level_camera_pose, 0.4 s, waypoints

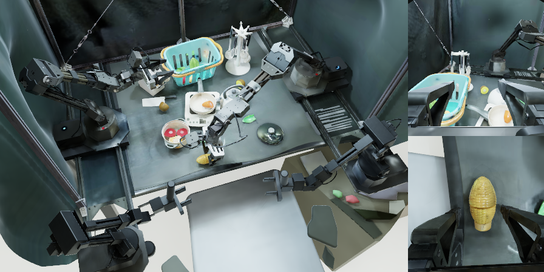R 19 1189 682, -23 95 -19, -28 12 95, 59. L -144 975 983, 89 -2 45, 45 -3 -89, 68. Camera 1212, 0 83 55, 100 0 0
R505797421477595481472512595059 L464744496589498545545497411068

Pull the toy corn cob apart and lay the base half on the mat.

R505798421477595481472512595017 L470744491591498540540493409068
